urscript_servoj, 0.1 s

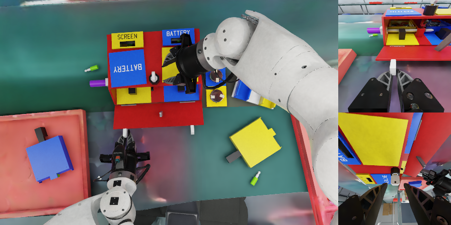R joints 24 -84 -67 -71 -78 14 -46, 474 50 183, -6 66 -75, -100 -9 0, 41. L joints 93 -33 -29 -126 -56 -2 65, 307 177 34, 78 4 -62, 5 -100 0, 4. Camera 301 -1 868, 9 5 -99, 0 -100 -5
servoj([0.4131, -1.4725, -1.1690, -1.2417, -1.3646, 0.2450, -0.7997]) # right
rq_move(128) # right
servoj([1.6248, -0.5807, -0.5033, -2.1981, -0.9816, -0.0333, 1.1326]) # left
rq_move(242) # left

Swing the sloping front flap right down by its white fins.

rq_move(126) # right
servoj([1.6248, -0.5901, -0.4982, -2.1717, -0.9767, -0.0427, 1.1155]) # left
rq_move(244) # left
